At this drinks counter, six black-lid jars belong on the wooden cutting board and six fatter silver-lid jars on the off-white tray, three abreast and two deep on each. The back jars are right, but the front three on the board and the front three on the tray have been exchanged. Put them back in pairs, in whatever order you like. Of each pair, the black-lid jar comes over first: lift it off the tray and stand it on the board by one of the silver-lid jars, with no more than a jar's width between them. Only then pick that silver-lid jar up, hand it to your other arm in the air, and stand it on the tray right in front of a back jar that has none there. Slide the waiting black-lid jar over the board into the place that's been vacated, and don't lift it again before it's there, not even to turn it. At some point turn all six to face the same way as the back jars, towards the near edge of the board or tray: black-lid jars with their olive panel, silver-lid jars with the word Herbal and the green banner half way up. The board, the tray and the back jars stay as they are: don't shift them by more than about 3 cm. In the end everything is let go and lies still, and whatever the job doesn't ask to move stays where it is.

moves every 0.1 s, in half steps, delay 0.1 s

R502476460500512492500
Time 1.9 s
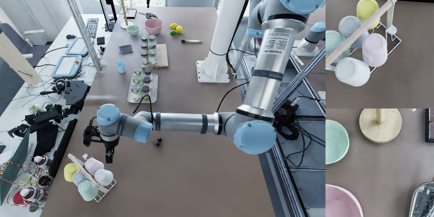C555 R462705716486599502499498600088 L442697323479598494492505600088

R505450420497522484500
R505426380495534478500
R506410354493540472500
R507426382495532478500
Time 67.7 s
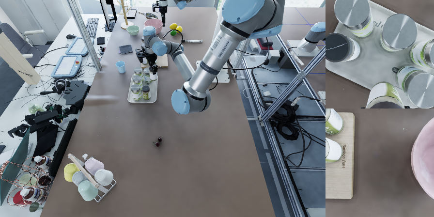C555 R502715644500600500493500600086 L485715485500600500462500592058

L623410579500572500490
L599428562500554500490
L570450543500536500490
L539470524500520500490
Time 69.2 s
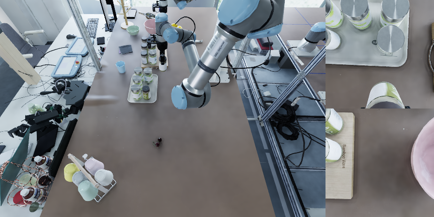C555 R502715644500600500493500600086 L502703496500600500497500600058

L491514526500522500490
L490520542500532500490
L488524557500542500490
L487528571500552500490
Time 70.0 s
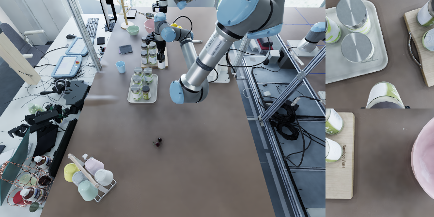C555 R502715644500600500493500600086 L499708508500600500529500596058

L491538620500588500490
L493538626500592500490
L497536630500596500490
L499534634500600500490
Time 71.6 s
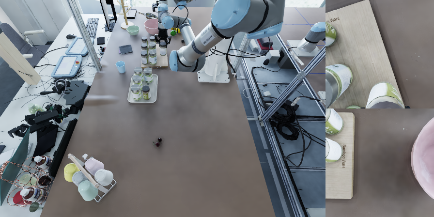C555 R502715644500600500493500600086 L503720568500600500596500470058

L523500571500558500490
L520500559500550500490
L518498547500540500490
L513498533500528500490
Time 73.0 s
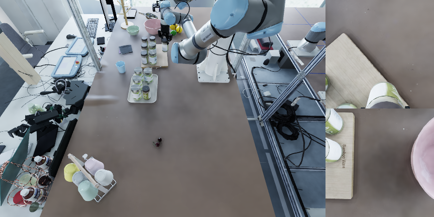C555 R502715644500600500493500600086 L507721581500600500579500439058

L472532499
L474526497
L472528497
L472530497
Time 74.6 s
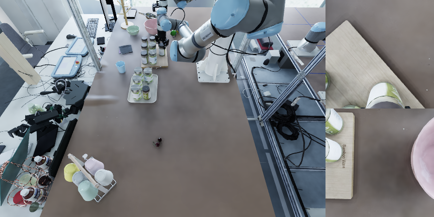C555 R502715644500600500493500600086 L500732581500600500579500439065

L498452498
L495416480500490500500
L492388460500482500500
L489382424500476500500
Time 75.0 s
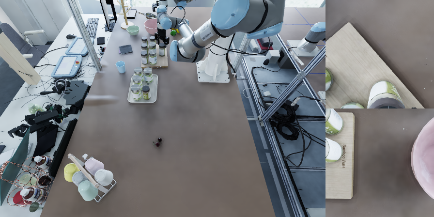C555 R502715644500600500493500600086 L500727581500600500580500440073

L486386392498472500500
L488416404498476500500
L491444426498482500500
L494470454500490500500
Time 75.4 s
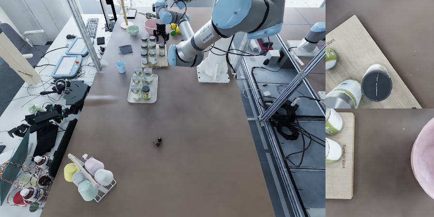C555 R502715644500600500493500600086 L499714571500600500585500448073

L495486474
L497494486
L498498490
L498500494
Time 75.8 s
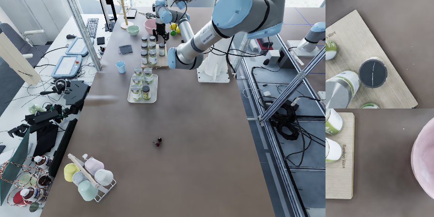C555 R502715644500600500493500600086 L498711567500600500587500450073

L498502496
hold
hold
hold
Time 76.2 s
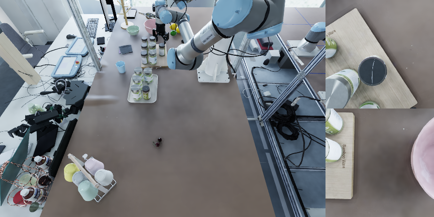C555 R502715644500600500493500600086 L498711567500600500587500451073

hold
L500502500500498500500
L496504492500492500500
L493506480500484500500
L486510463500474500500
L482512447500464500500
L475516429500454500500
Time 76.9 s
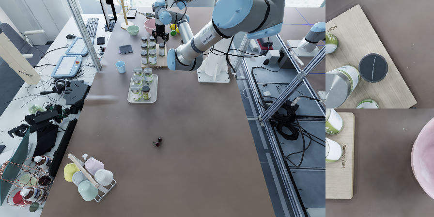C555 R502715644500600500493500600086 L497712565500600500590500456073

L472518413500444500500
L468520399498434500500
L467520385498426500500
L467518373498418500500
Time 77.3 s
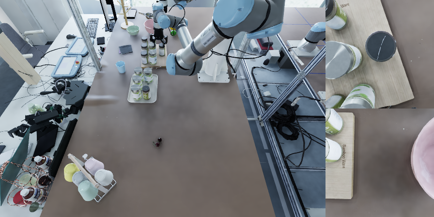C555 R502715644500600500493500600086 L494715555500600500597500477073

L466518363500410500500
L468514355500406500500
L470512347500402500500
L474508343500398500500
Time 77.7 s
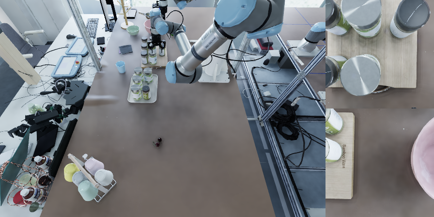C555 R502715644500600500493500600086 L490717539500600499599500513073

L477504339500396500500
L481500337500396500500
L487496338500396500500
L491490340500398502500
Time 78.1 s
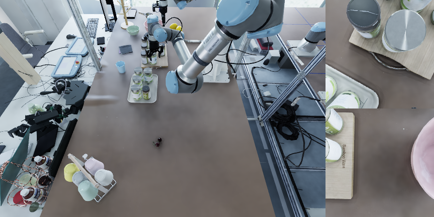C555 R502715644500600500493500600086 L487718520500600499585500553073

L496486346500400502500
L500484352500404502500
L504482360500408500500
L507480370500414500500
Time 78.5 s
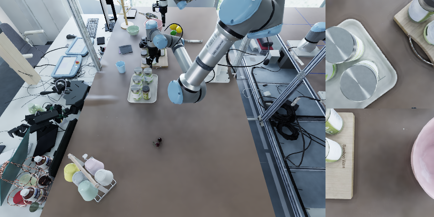C555 R502715644500600500493500600086 L486717501500600499556501583073

L509478380502420500500
L512478393502428500500
L512480407502436500500
L511480423500446500500
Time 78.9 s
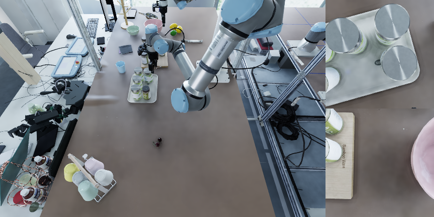C555 R502715644500600500493500600086 L487715486500600500525500597073

L510484440500456500500
L508486456500468500500
L507490472500480500500
L503494484500488500500
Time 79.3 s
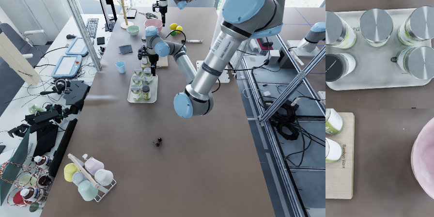C555 R502715644500600500493500600086 L488713479500600500505500600073

L504496492
L502496496
hold
hold
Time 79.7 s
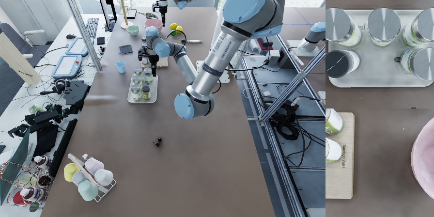C555 R502715644500600500493500600086 L488713477500600500501500600073

hold
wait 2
R492502488500498500500
R470508453502492500500
R440514402502482498500
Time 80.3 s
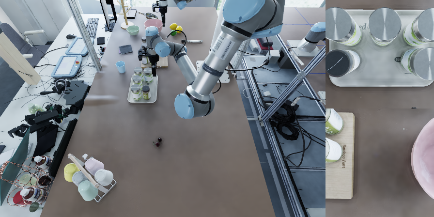C555 R502715644500600500493500600086 L488712477500600500501500600073

R413520341502472498500
R393518282502464498500
R412512315500470500500
R413502281500466500500
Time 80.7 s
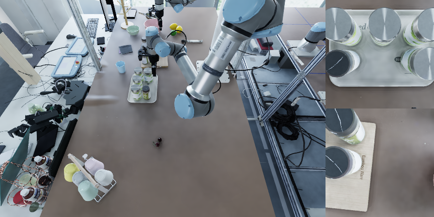C555 R492717628500600500483500599086 L488712477500600500501500600073

R420490261500464500500
R440488306500472500500
R446478294500470500500
R458474308500474500500
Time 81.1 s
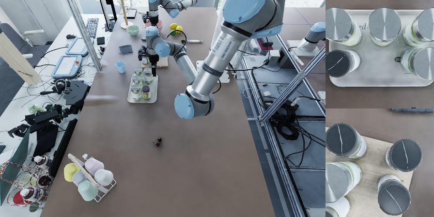C555 R483716602500600500470500595086 L488712477500600500501500600073

R469474335500478500500
R479480381500484500500
R489488424500490500500
R496494458500494500500
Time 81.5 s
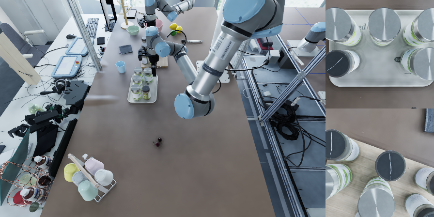C555 R478714583500600500461500592086 L488712477500600500501500600073

R499498480
R502500490
R502500494
hold
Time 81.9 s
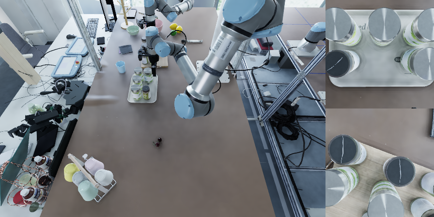C555 R478713579500600500460500592086 L488712477500600500501500600073

hold
hold
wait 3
R500510502 L498500500501500514500
R500520502 L498500500501500526500
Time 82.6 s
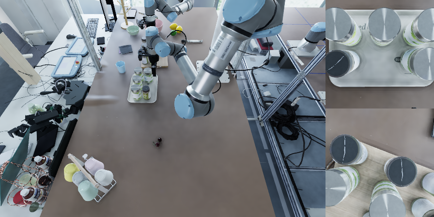C555 R478713579500600500459500591086 L488712477500600500501500600073

R500528502 L498500500502502538500
R500536502 L498500500502502546500
R500538502 L498500500502500550505
R500540502 L496498500502500552505
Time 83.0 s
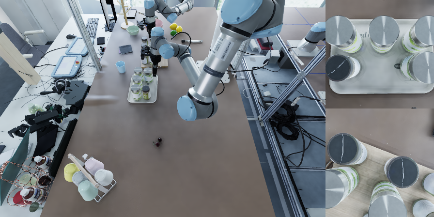C555 R478716579500600500459500591086 L488713477487599500502500600073

R500542502 L496498500502500554506
R500542502 L496496500500500554506
R500542502 L498496502500500554500
R500542502 L498496502500500554500
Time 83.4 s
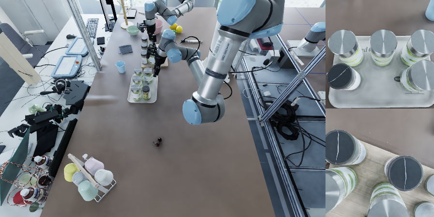C555 R478720579500600500459500591086 L487713477465594500502500600078

R500542502 L498494502502500554500
R500540502 L498494500502500554500
R500536502 L498494500502500554500
R500532502 L498494500502500554500
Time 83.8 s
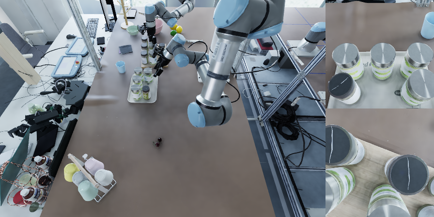C555 R478725579500600500459500591086 L486712477445583500502500600079

R500524502 L500494500502500554506
R500518500 L500494500502500554506
R500510500500500500460 L500498500500500554507
R500504500500500500460 L500496500500500554507
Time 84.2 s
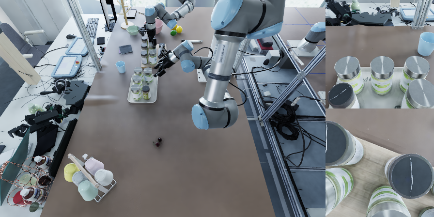C555 R478728579500600500459500591086 L486712477427569501501500600081

R500500502500500500460 L500496500500500554500
R500496502 L500496498500500554500
R500496502500500500460 L500498498500500542500
R500494502500500500460 L502500498501500528500
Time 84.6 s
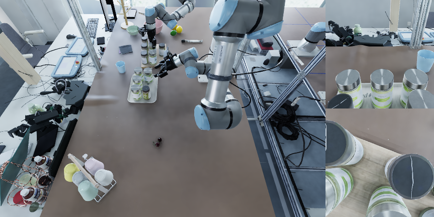C555 R478729579500600500459500591065 L486711477414551501501500600086

R500482502500500500460 L502500498501500516500
R500470500500500500460 L502502498500500508500
R500460500
R498458500
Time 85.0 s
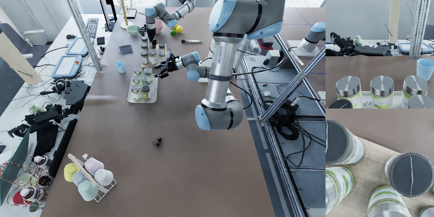C555 R478727579500600500459500591065 L486711477410543501501500600086

R498454498500496500490
R498452500498494500490
R496450500498490500490
R496446500498488500490
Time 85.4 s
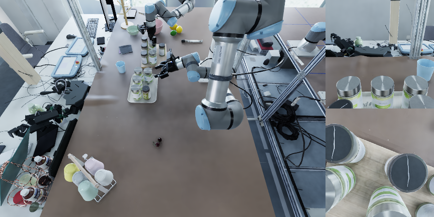C555 R478723579500600501458500591065 L486711477409542501501500600086

R496446500500486500490
R498444500500486500490
R498444498500486500490
R498456498500488500490
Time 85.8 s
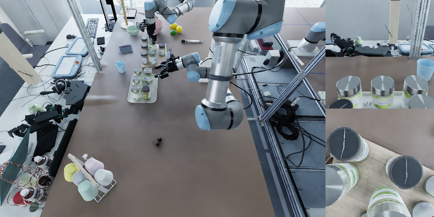C555 R478717579501600500453500588065 L486711477409542501501500600086

R498456498498488502490
R496456500498488502490
R496452500498488502490
R496448500500486500490
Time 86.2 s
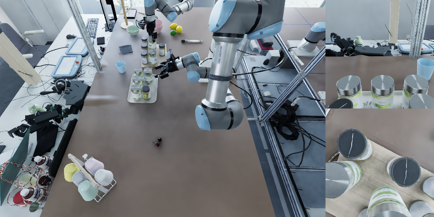C555 R478712579500600500449500586065 L486711477409542501501500600086

R498446500500486500490
R498446500500486500490
R498446500500486500490
R498456500500488500490
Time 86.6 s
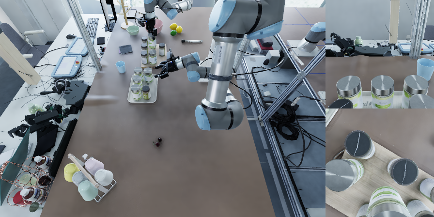C555 R478706579501600501444500583065 L486711477409542501501500600086

R498458492498488502490
R497460484498488502490
R497460478498486502490
R497458472500486500490
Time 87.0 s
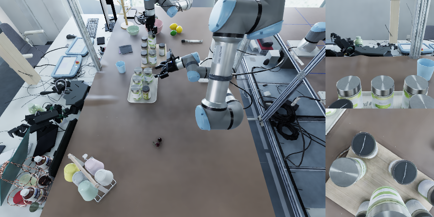C555 R478702578500600500440500580065 L486711477409542501501500600086

R495456470500484500490
R495458470500486500490
R495460472500486500490
R497468480500490500490
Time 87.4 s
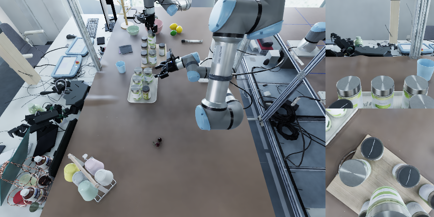C555 R478697575501600500435500576065 L486711477409542501501500600086

R497472480500490500490
R497476480498492500490
R497478478498492502490
R495480478498492502490
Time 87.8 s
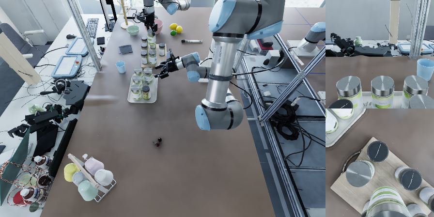C555 R478694572501600500432500573065 L486711477409542501501500600086

R495482478500492502490
R495484480500492500490
R497486480500492500490
R499488482500494500490
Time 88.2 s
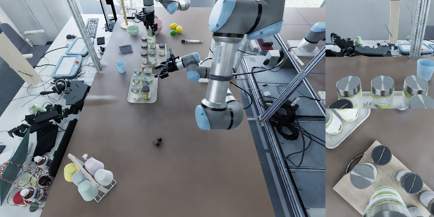C555 R478692570500600500429500571065 L486711477409542501501500600086

R499488484
R499490486500496500490
R499490486
R500492488500496500490
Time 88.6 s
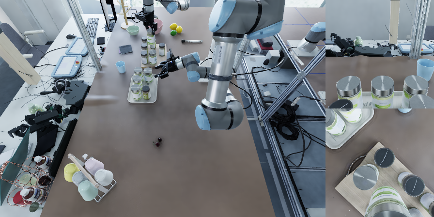C555 R477690568500600500428500569065 L486711477409542501501500600086

R500492488
R500492490500496500490
R500494490
R500494492
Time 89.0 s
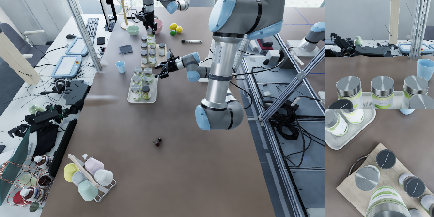C555 R477690567500600500427500568065 L486711477409542501501500600086

R500494492500496500490
R500494492
R498494492
R498494492
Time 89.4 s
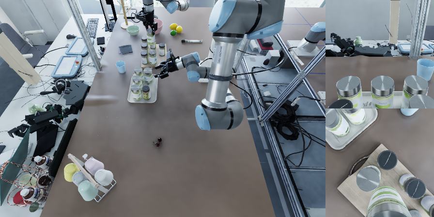C555 R477689566500600500426500567065 L486711477409542501501500600086

R498494492500496500490
R500494492
R500494492
R500494492
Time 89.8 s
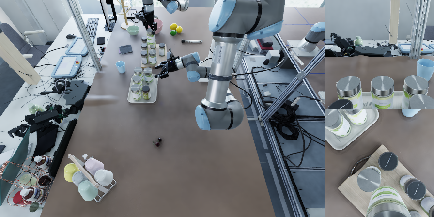C555 R477688565500600500425500566065 L486711477409542501501500600086

R500496494
R500498496
hold
hold
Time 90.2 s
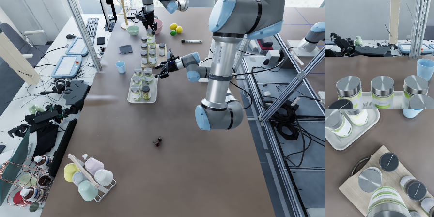C555 R477688564500600500425500566065 L486711477409542501501500600086

hold
R498500496500498500490
R496502490500492500490
R491504480500486500490
R487508467500476500490
R482512453500466500490
R477516437500456500490
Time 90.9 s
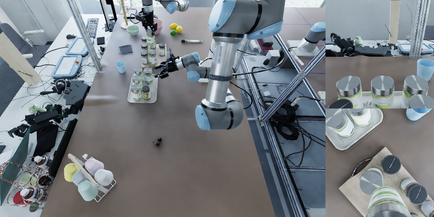C555 R476688562500600500421500562065 L486711477409542501501500600086

R475520423500448500490
R472522411500438500490
R470524399500430500490
R469526389500424500490
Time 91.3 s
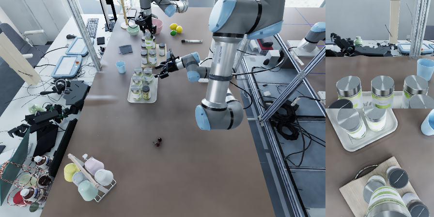C555 R474691553500600501410500544065 L486711477409542501501500600086

R471526379500418500490
R473526371500412500490
R476526363500408500490
R480524359500404500490
